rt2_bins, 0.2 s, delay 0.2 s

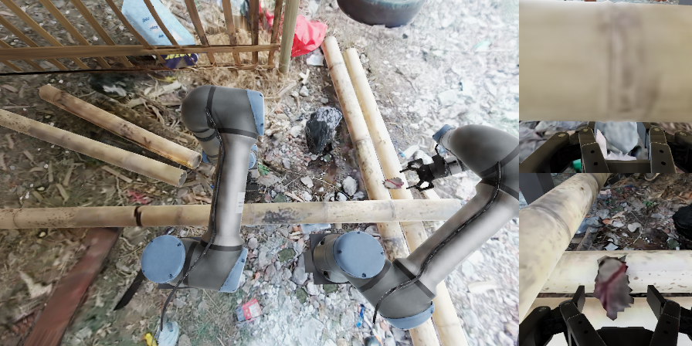R 339 -667 162, -11 80 -59, 99 14 0, 77. L 226 39 66, -86 1 -51, 1 100 0, 48. Camera -41 9 1272, 36 -1 -93, -3 -100 0

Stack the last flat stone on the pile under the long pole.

0 128 128 128 128 128 128 31 128 128 127 128 128 128 233
